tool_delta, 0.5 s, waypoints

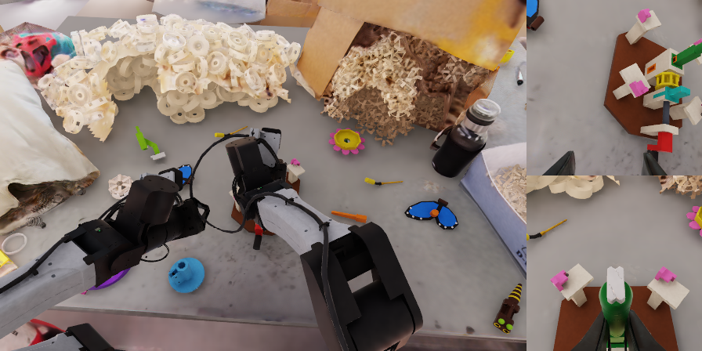R 9 603 495, 15 53 84, 99 -1 -16, 13. L -143 605 362, 33 67 67, 90 -44 0, 42. Camera 761, 0 80 61, 100 0 0

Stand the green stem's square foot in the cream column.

R445508522495493496487 L500501500500500500501
